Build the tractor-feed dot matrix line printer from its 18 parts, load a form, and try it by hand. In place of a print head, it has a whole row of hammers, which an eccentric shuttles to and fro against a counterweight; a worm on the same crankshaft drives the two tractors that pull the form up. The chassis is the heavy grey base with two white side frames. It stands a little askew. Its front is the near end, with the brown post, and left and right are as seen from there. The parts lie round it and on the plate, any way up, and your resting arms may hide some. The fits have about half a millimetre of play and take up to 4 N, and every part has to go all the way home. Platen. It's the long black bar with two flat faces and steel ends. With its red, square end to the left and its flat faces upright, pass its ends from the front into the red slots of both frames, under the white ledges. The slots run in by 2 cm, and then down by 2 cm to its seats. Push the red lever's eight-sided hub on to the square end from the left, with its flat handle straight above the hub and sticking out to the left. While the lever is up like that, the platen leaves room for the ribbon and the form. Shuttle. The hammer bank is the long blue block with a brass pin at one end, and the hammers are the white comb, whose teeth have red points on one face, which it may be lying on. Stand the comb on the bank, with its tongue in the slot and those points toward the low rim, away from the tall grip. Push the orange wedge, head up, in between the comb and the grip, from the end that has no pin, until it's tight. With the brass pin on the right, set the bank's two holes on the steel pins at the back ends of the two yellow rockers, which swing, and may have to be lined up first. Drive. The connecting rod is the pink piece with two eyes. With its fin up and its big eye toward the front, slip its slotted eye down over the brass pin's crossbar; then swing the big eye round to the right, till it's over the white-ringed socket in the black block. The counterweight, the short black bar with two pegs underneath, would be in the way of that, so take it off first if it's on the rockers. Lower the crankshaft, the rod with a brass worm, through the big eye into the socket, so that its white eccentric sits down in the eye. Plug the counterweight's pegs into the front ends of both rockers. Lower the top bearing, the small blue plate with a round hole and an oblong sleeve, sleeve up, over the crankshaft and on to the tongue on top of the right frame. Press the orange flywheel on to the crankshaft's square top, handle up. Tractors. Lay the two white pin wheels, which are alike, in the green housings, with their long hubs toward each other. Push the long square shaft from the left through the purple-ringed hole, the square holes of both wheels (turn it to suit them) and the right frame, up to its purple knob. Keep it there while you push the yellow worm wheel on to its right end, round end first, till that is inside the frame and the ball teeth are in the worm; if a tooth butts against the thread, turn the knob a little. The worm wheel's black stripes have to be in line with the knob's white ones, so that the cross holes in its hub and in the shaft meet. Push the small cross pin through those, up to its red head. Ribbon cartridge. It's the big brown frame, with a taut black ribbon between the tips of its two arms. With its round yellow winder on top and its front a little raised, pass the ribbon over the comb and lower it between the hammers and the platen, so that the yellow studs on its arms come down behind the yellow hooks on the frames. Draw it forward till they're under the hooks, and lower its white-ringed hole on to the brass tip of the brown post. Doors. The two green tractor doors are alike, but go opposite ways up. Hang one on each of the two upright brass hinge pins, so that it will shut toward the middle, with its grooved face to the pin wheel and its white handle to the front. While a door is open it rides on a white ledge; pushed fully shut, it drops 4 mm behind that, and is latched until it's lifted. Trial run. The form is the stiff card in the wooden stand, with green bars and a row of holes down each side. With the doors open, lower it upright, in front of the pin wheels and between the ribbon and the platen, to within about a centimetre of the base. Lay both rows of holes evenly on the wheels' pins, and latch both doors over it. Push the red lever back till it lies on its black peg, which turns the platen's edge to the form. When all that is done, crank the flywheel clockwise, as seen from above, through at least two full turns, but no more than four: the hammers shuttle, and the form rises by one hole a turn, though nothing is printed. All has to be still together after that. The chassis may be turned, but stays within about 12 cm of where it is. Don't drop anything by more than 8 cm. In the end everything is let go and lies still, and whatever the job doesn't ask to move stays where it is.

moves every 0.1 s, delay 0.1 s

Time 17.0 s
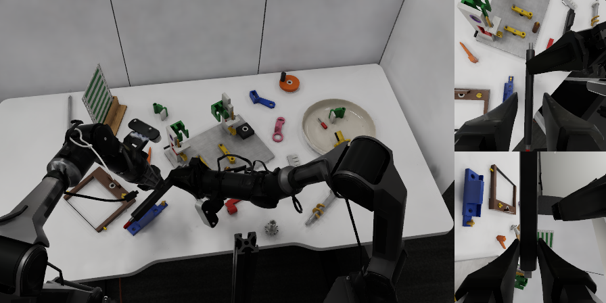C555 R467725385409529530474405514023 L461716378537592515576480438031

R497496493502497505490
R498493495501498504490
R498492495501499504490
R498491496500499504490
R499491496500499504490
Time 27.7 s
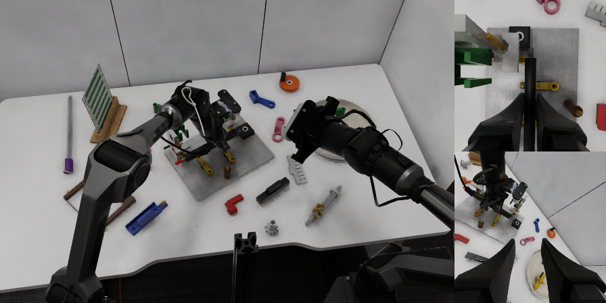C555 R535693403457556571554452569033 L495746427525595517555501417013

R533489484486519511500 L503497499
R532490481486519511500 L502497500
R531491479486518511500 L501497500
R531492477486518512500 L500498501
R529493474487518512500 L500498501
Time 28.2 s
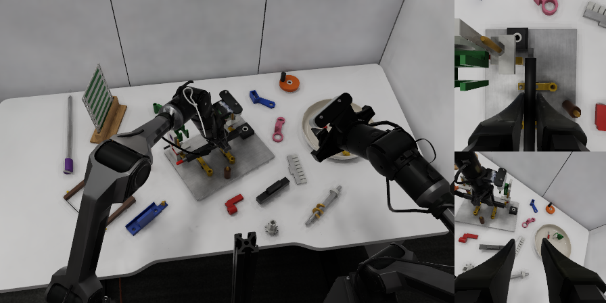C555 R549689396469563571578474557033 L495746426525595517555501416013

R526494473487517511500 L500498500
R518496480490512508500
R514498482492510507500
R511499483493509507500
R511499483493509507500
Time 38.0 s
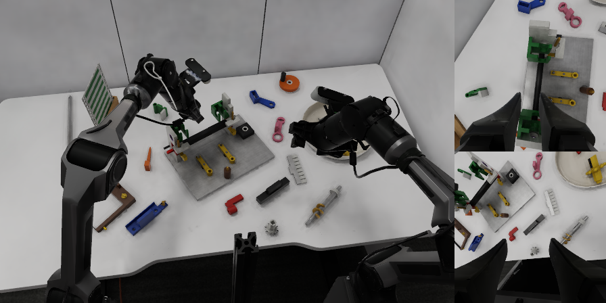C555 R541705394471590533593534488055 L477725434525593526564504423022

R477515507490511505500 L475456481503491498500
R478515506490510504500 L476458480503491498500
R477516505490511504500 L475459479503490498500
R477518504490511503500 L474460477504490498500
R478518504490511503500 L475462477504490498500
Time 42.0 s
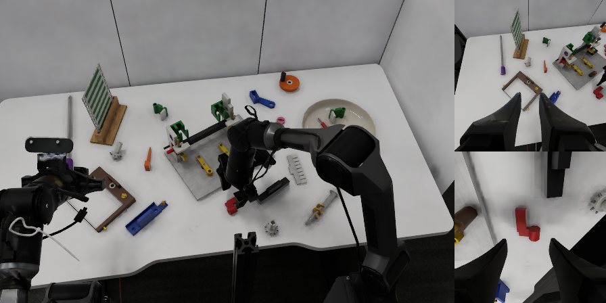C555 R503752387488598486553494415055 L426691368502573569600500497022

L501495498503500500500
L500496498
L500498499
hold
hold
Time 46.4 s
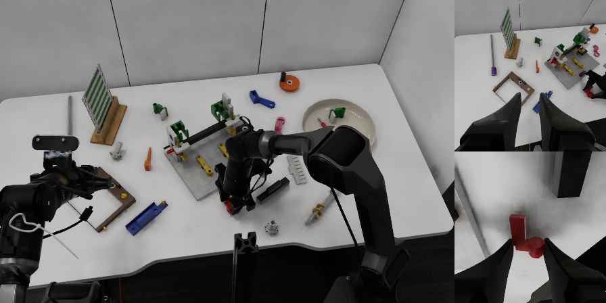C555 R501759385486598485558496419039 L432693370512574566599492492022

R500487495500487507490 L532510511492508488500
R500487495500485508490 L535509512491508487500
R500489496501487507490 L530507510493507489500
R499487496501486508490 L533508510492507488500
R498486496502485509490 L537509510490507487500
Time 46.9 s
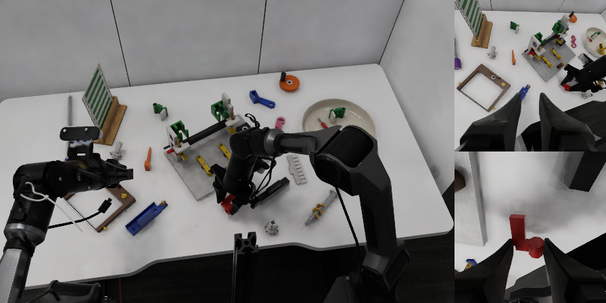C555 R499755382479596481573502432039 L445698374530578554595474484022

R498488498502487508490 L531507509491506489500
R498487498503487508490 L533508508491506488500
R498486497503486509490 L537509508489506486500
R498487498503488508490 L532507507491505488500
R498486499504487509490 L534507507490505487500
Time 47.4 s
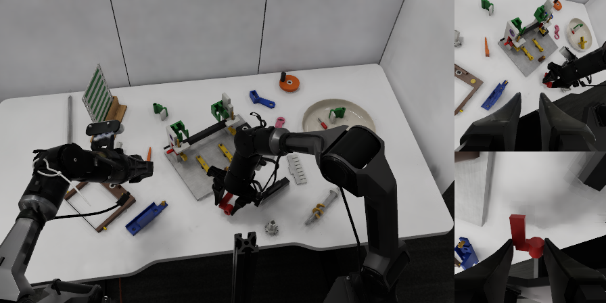C555 R498752380473594478584512447039 L458703377547579539588456483022

R497485498504486510490 L537509507489505486500
R498487499504489509490 L531506506491504489500
R497486499505487510490 L534507506490503488500
R497485499506485511490 L537509506488503487500
R496483499507483513490 L537510506488502487500
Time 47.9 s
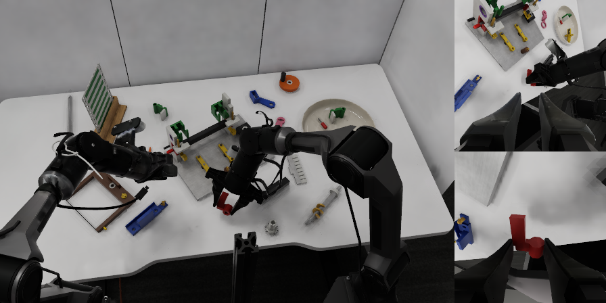C555 R497749378467591476590524465039 L470708380561575525579440487022

R496481499508482514490 L533509505489502488500
R496481499509482515490 L521504504494501492500
R496481500510482515490 L512500503497501496500
R496481500511483514490 L505498502
R495480501512483514490 L503497502
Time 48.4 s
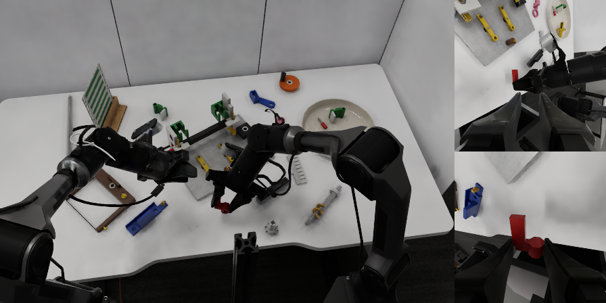C555 R495743376456586474590543492039 L479712381569570516572431494022

R496480501512484515490 L503498502
R496480502513484515490 L503499501
R496480502513485515490 L502499500
R496480503514485515490 L502499499
R496480503515485514490
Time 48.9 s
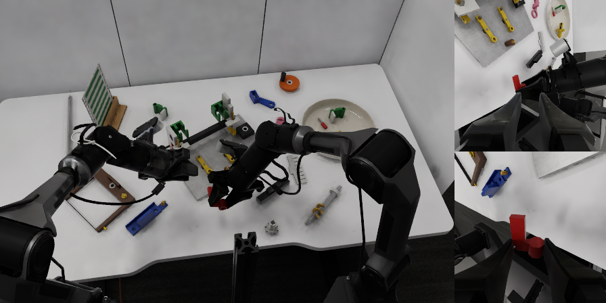C555 R493737375446580474579559519039 L480712382569570516572431494022

R496480503516486514490
R497480503516486514490
R498481504515488513490
R498484504512491510490
R498485504511493509490
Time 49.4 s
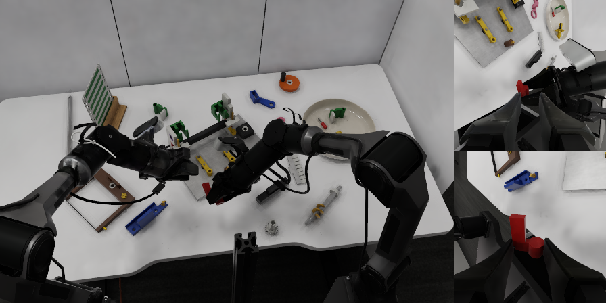C555 R492732375437574476561566545039 L480711382570570516571430494022

R499486504511493508490
R499486504511493509490
R499486505511494509490
R499486505511494508490
R500488504508496506490
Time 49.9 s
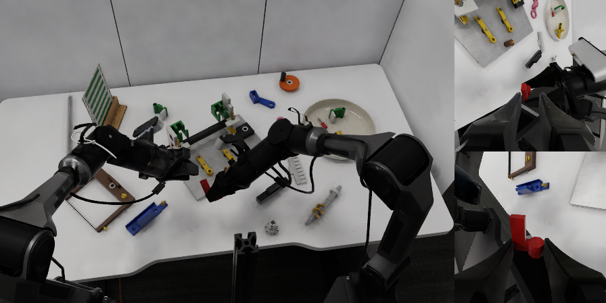C555 R491728375432570478548565559039 L480711382570570516571430494022

R500491504505498504490
R501493504502500502490
R501494503
R501494503
R501494502
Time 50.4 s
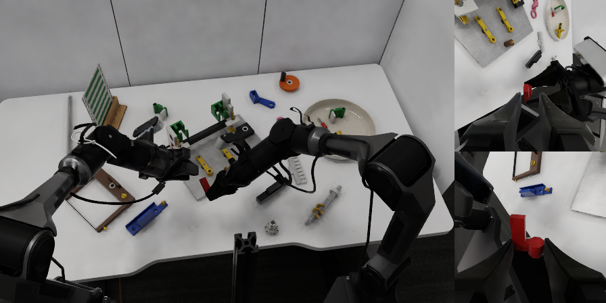C555 R490727376431569479544564563039 L480711382570570516571430494022

R500495502
R500496501
R500498500
hold
hold
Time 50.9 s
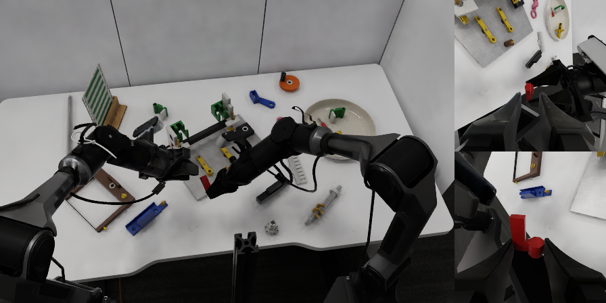C555 R491726377430569480544563563039 L480711382570570516571430494022

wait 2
L504507500
L508512500
L508513500499499499500
L506514501
L506513502
L506512503
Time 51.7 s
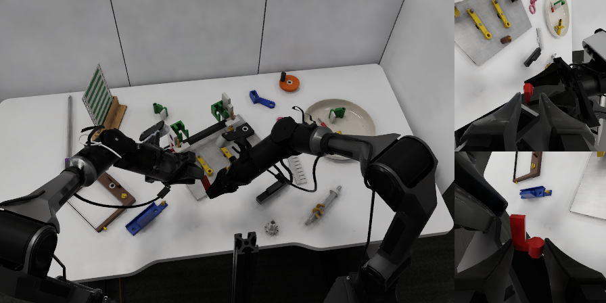C555 R491726377430569480544563564039 L483715381571569514570429494022

L503509503
L503508502
L503508502
L504510502
L504510502
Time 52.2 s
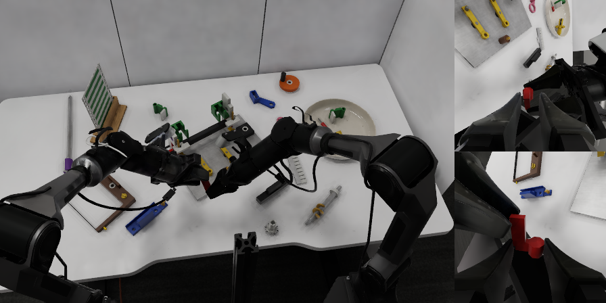C555 R491726376430569480544563563039 L486717382571569514570429494022

L502508501
L500506501
L498504501
L498504500
L498504500
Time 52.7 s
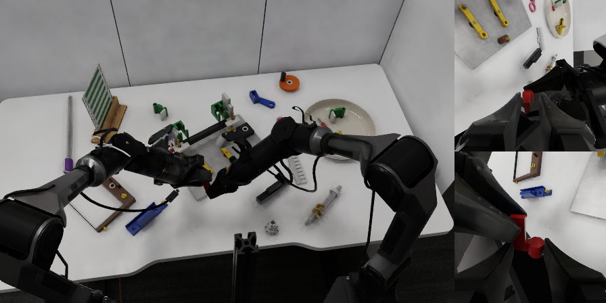C555 R491726376430569480544563563039 L487718382571569514570429494022

L498504500
L498503501
hold
hold
hold
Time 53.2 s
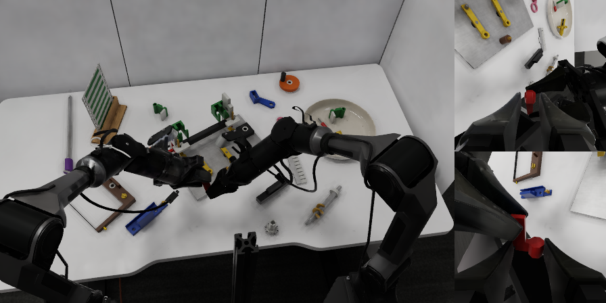C555 R491726376430569480544563563039 L487719382571569515571429494022

L500500500500500500478
L500500500500500500478
L500500500500500500492
L500500500500500500493
L500500500500500500493
L500500500500500500493
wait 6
R500500500500500500514
R500500500500500500512
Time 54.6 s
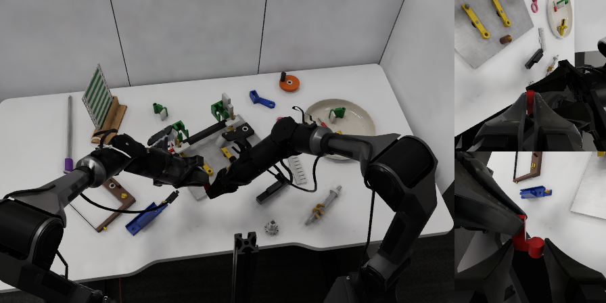C555 R491726376430569480544563563039 L487719382570569515571429495007

R500500500500500500510
hold
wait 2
R508493502
R515486504
R521481506
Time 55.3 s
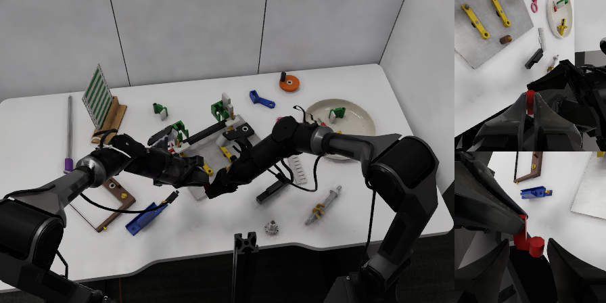C555 R492724377429568480544564563050 L487719382570569515571429494007

R524480506
R517488504
R509495502
R504500501
R502501502
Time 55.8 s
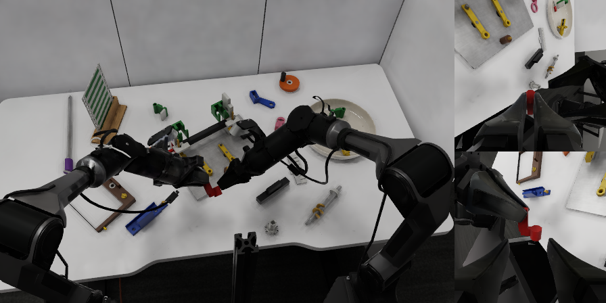C555 R498718378429568480544565563050 L487719382570569515571429494007

R502501502
R502501502
R501501501
hold
hold
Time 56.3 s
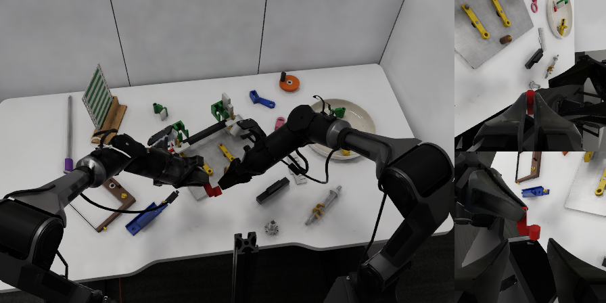C555 R498718378430568480544564563050 L487719382570569515571429494008

hold
R510495502503502498500 L496488503499499500493
R520489503505503496500 L492475505499497499493
R531485505508506494500 L488476509495493499493
R538485505509507492500 L487482509492490499493
R534490503508507493500 L489490507492491500493
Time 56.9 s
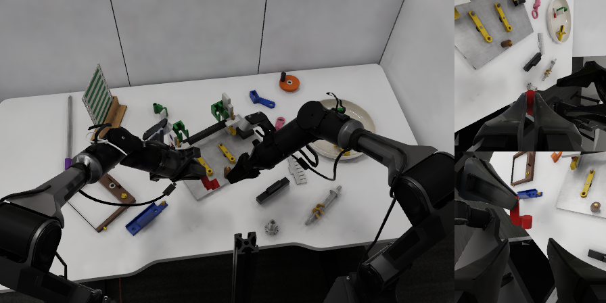C555 R504713381431572489549557566050 L485715385570569517570429502008

R535491502508508492500 L489495508492489500493
R537491502508509492500 L489497509491488500493
R534492502507508493500 L490498508492490500493
R536492502507510493500 L490500509491489500493
R538492501508511492500 L489503510490488500493
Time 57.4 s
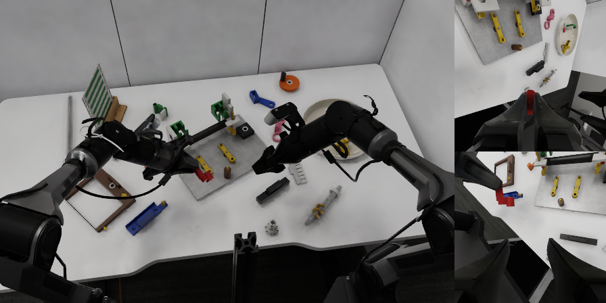C555 R518707383438578507561543567050 L480714388567571519567430523008

R533494501507510493500 L491503508491489500493
R535494501508511493500 L490503508491488500493
R538493502509512493500 L489504510490487499493
R532495501507511494500 L490503509492489499493
R534494500508512494500 L489504510491488499493
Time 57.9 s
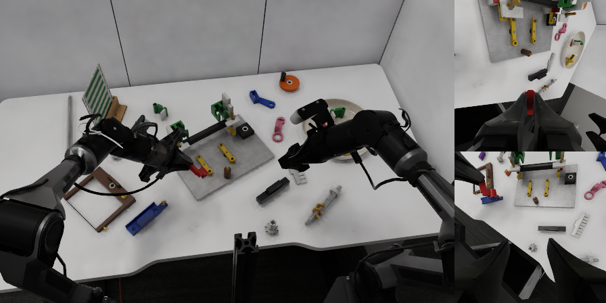C555 R533701384447581526573528562050 L476717391565573521560434545008

R537493500509514494500 L488504511491487500493
R532495500507512495500 L490503509493489500493
R533494499508513495500 L489504509492488500493
R536493498509514495500 L488505510491487499493
R530495498507512496500 L490504509492489499493
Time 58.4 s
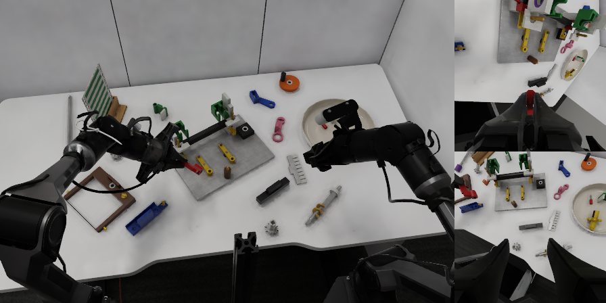C555 R546696384458579545585515551050 L472719394562575522550440562008

R532494498507513495500 L489504510492487499493
R535493497509514495500 L487505511490485499493
R535493496509514496500 L485507513489482499493
R531494496508513497500 L483508513488481499493
R518498497504508498500 L483509513489480499493
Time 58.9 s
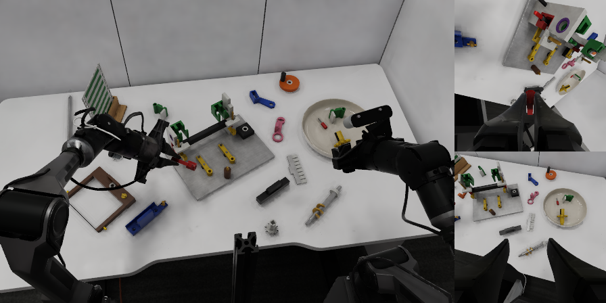C555 R559691383471574561593505537050 L468722397560577523536449578008

R508503499501504498500 L482508514489480499493
R503505500 L482509514489480499493
R501505501 L482509514489480498493
R500505500 L482509513490480498493
R499505500 L482508513490479498493
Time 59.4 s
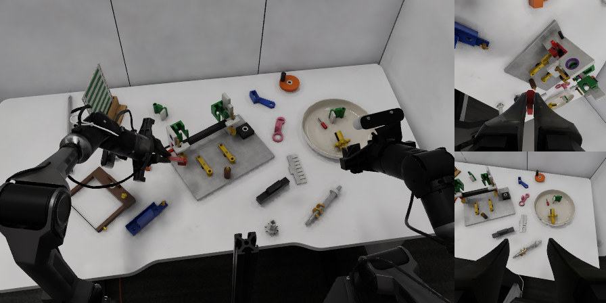C555 R564689382478571566596502530050 L461728401555580525507466594008

R498503500 L482509513490479499493
R499501501 L481509513490479499493
L481510512490480498493
L481510512490480498493
L481511512490479498493
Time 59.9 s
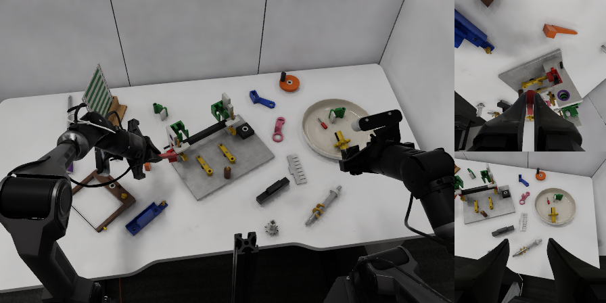C555 R564691382478572566595502530050 L455733404550582527478482596008

L481511513490479498493
L482512513491480498493
L484512512493483498493
L487510510495487499493
L492508510497492500493
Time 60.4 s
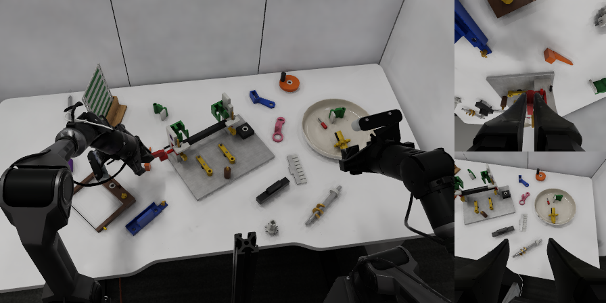C555 R564690382478572566595502530050 L449738407546585528454496589008

L496507509499495500493
L497506509
L498506508
L499505508501498500493
L500505509
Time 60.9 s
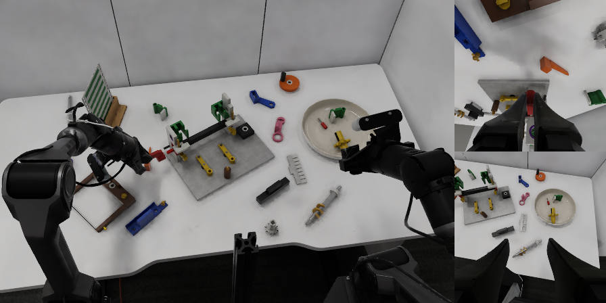C555 R564690382478572566595502530050 L447743410544586528446500584008

L500503508
L500501506
L500498505
L500497504
L501497504
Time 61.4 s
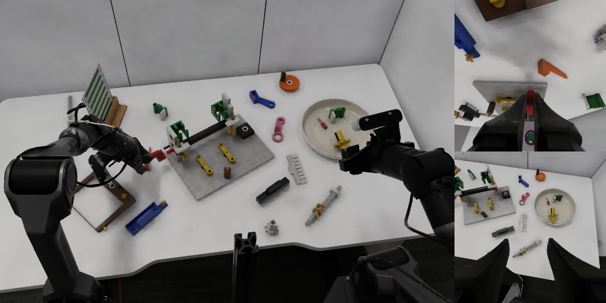C555 R564690382478572566595502530050 L447744411543585529445500583008

L500497503
L500498503
L501499501
L501499501
hold
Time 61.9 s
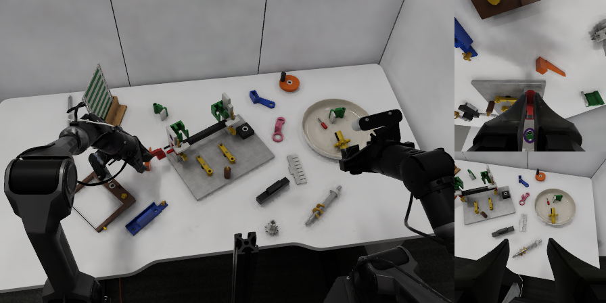C555 R564690382478572566595502530050 L447744412543585529445499584008

hold
hold
hold
L501501500499499500493
L503501501
L503501501
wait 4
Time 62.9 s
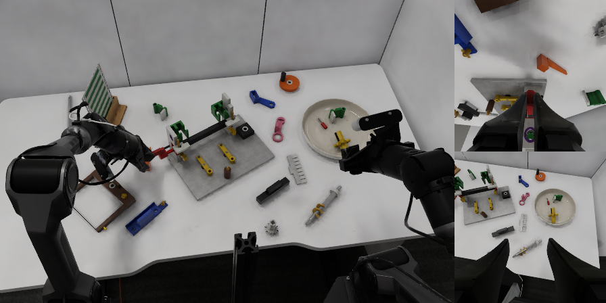C555 R564690382478572566595502530050 L448744412543585529445499584008

L498501500
L497501501499500500493
L498501501
L498500500
L501500500
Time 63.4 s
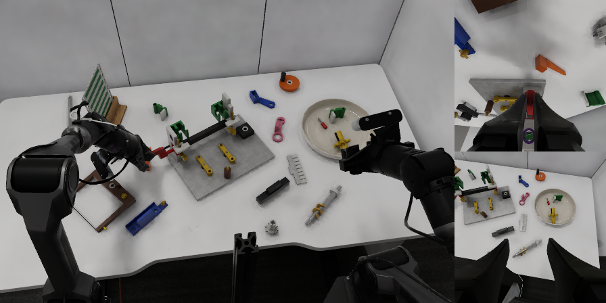C555 R564690382478572566595502530050 L448744413543585529445499583008

L503500501
L504500501
L505500501
L505500501
L505500502
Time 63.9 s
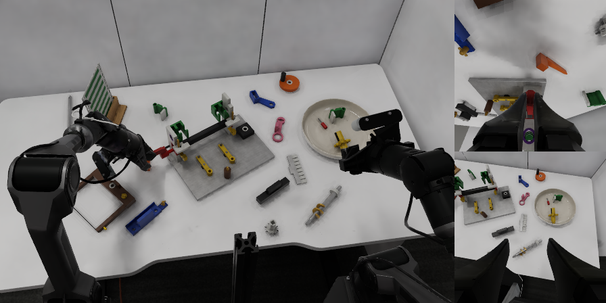C555 R564690382478572566595502530050 L449744413543586529445500583008

L504500502
L502499501
hold
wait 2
L503499501
L505499503
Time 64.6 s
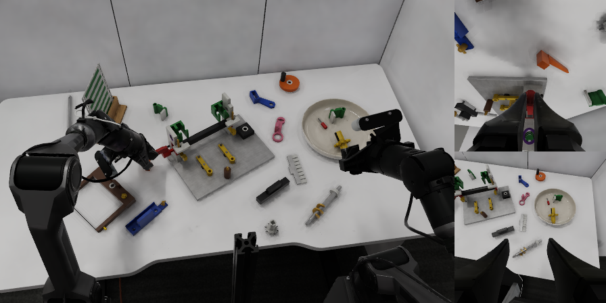C555 R564690382478572566595502530050 L450744414543586529445500583008

L506499503
L507499504
L508498504501500499493
L508498504
L506498503
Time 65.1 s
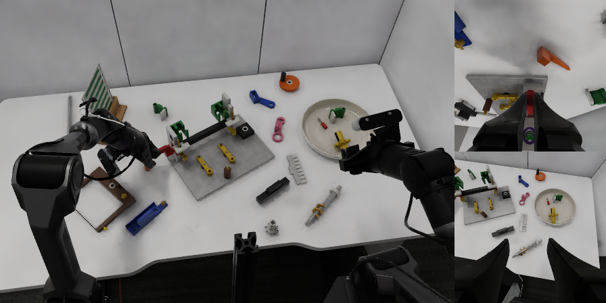C555 R564690382478572566595502530050 L452744415543586528445500584008

L504498503
L503498502
L503498502
L503498502
L503498502
L502498502
L502499501
L502499501
L502499501
L502499501
L502499501
L502499501
L502499501
L502499501
L502499501
R497505508497500500500 L501499501
R493511515493500499500 L500500500500500500493
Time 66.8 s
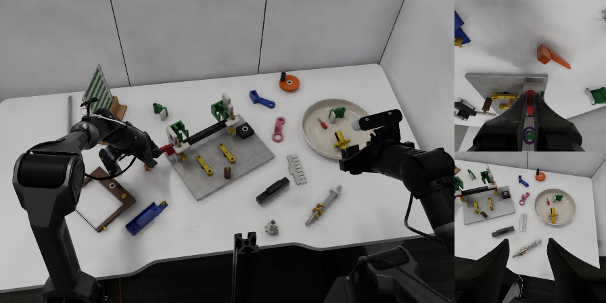C555 R564690382478572566595502530050 L452744415543586529445500584008

R489518524489500498494 L500500500500500500514
R487521529487500498494 L501500500500500500509
R490514523491500499500 L500500500500500500505
R490516522491501499500 L490494495
R488520523490501499500 L483485492
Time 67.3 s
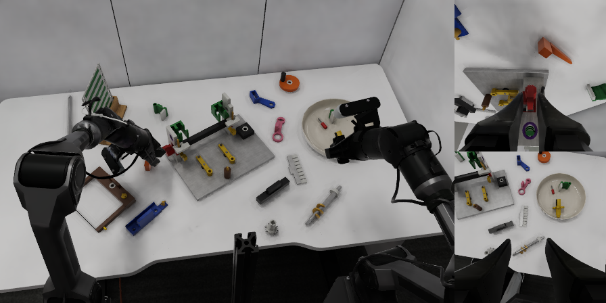C555 R560700391481583552596503529045 L454743416544584530444500583016

R489517521491501499500 L484483491
R489521521491501498500 L485482489501504504500
R489525521490501498500 L488484487503508505500
R490522518492501498500 L490487488503508505500
R490525517491500498500 L490487486505511507500
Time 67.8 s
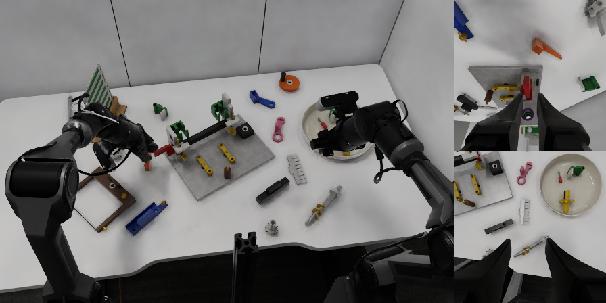C555 R557710398485591539596504527045 L450737415543584532446496584016

R489528517490500497500 L490487484506514509500
R491525516492500497500 L490489485506513509500
R490527514492501497500 L490489485506514509500
R490530514491501497500 L490489484506515509500
R491527512492501498500 L491491484506514509500
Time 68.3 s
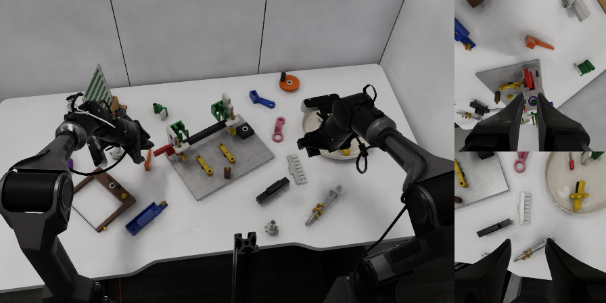C555 R553725405490597523597503526045 L449729413541584535461481590016

R492530510492501497500 L490490483506514510500
R492532509491501497500 L489490483507514510500
R492529508492501497500 L489491484506513510500
R493531506492500497500 L489490483506514511500
R493534505492500497500 L488489482507516512500
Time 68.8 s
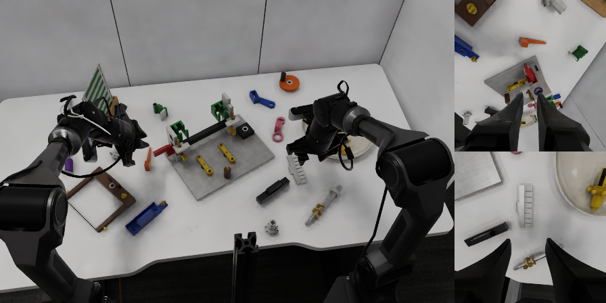C555 R550740407496600509597502524045 L447723409539584539480467592016

R494526504494500497500 L489492484505513510500
R495523503495501497500 L489491483506514511500
R495521502495501498500 L488490482508516513500
R496514503497501499500 L486488480509518515500
R497505502 L486487479510519516500
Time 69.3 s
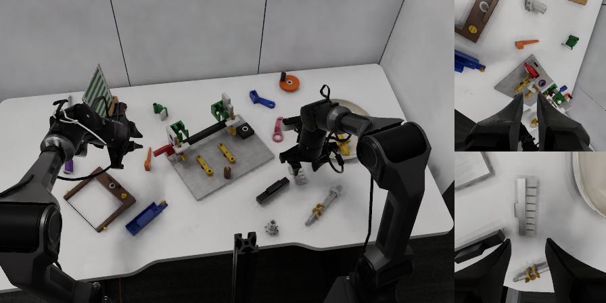C555 R549752407501600498597500523045 L445716405536583541503455589016

R497498503 L485488478509518517500
R497496503 L485488477509518517500
R498496503 L485489477509518517500
R498497502 L485489478509518518500
R498497501 L485490478509518518500
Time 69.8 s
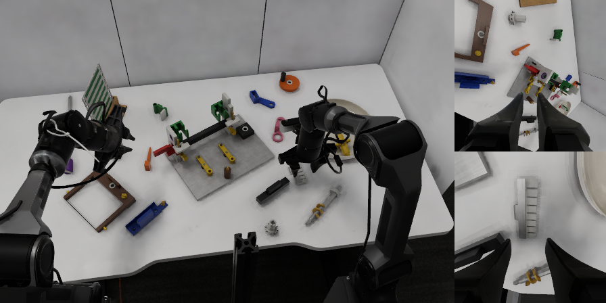C555 R549753408501600498597500523045 L442708398531583547533444576016

R499498500 L484491478509517519500
L483492477509517519500
L483492477508517519500
L483492477508516520500
L483493477508516520500
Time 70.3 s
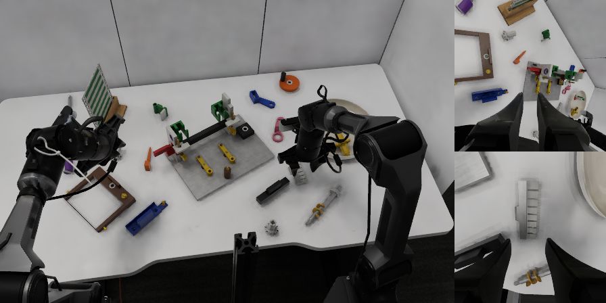C555 R548753408501600498597500523045 L439701391525581553561444556016

L483494478508515521500
L483494477507515521500
L482495477507515521500
L482495477507515522500
L482496477507514522500
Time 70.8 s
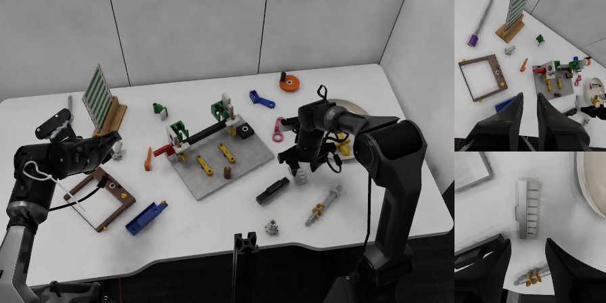C555 R548753408501600498597500523045 L435695383518578560584456532016

L482497477507514522500
L481498478506513523500
L482498479505512522500
L485500484503508517500
L487502486502506515500
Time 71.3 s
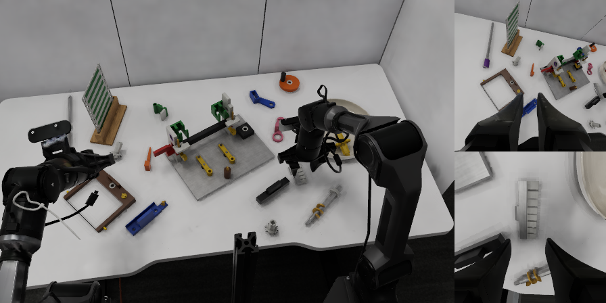C555 R548753408500600498597500523045 L431691375511574567597477510016

L488503487502505513500
L487503488501504512500
L488504488501505512500
L490504491500503509500
L491504491500502508500
